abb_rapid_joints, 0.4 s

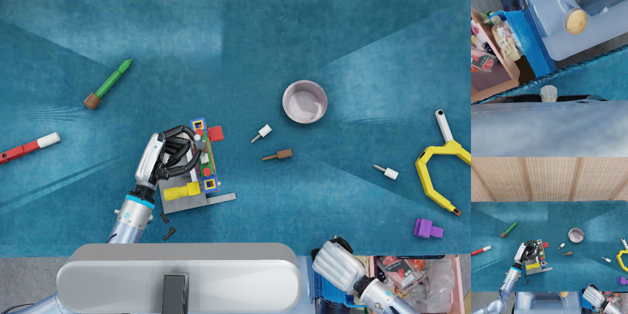R joints -31 -99 64 -88 -46 -52 -154, 191 -259 36, 11 -5 -99, 37 93 0, 17, tips -14 95 110, -33 107 139, -35 76 91, -47 74 74, -61 70 60. L joints -12 -109 -38 -110 -112 -42 -187, 399 38 279, 21 -93 30, 97 22 0, 13, tips 7 97 111, 29 106 142, 31 83 91, 43 84 73, 56 79 58. Camera 235 -33 1152, 16 0 -99, 1 -100 0
T_ROB_R: MoveAbsJ [-30.8,-98.6,63.9,-87.7,-46.4,-52.4,-154.0], vmax, fine, tool0;
T_ROB_R: g_MoveTo 16.8;
T_ROB_R: Set_thumb [-14.2,95.5,110.4];
T_ROB_R: Set_index [-32.6,106.9,139.1];
T_ROB_R: Set_middle [-34.7,76.3,90.9];
T_ROB_R: Set_ring [-47.1,74.2,74.3];
T_ROB_R: Set_little [-60.6,69.5,60.1];
T_ROB_L: MoveAbsJ [-11.7,-108.7,-38.1,-110.1,-112.1,-41.6,-187.2], vmax, fine, tool0;
T_ROB_L: g_MoveTo 12.8;
T_ROB_L: Set_thumb [6.5,97.0,111.3];
T_ROB_L: Set_index [29.1,106.0,141.8];
T_ROB_L: Set_middle [30.6,83.4,90.8];
T_ROB_L: Set_ring [42.9,84.4,72.6];
T_ROB_L: Set_little [56.4,78.9,58.2];

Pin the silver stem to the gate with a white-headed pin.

T_ROB_R: g_MoveTo 0.0;
T_ROB_R: Set_thumb [-14.2,95.4,110.5];
T_ROB_L: MoveAbsJ [-11.0,-111.0,-37.5,-106.6,-106.6,-41.7,-191.6], vmax, fine, tool0;
T_ROB_L: g_MoveTo 0.0;
T_ROB_L: Set_index [29.0,105.8,141.7];
